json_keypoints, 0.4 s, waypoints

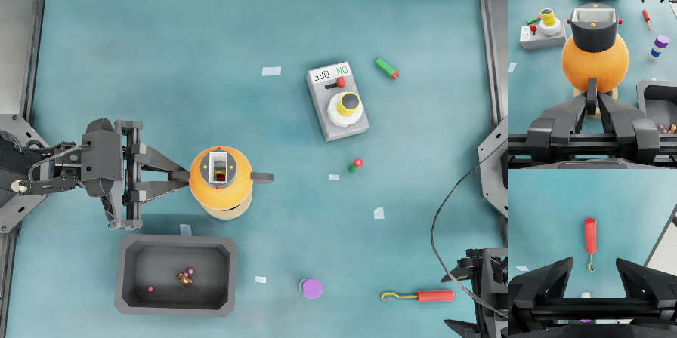R -213 -290 69, -3 26 -97, -100 0 3, 56. L -30 134 128, 5 -89 -46, -100 -5 0, 10. Camera -151 35 781, 20 -2 -98, 0 -100 2
{"right": {"points": [-209.8, -321.0, 184.7, -175.6, -290.3, 67.5, -251.2, -290.3, 69.9]}, "left": {"points": [-35.2, 240.8, 182.9, -44.4, 133.6, 127.6, -14.8, 135.2, 127.6]}}

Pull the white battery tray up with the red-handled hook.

{"right": {"points": [-213.6, -323.2, 166.6, -177.5, -291.7, 50.3, -253.3, -292.9, 51.1]}, "left": {"points": [-32.4, 240.5, 177.0, -36.2, 134.3, 120.3, -16.2, 135.2, 120.8]}}
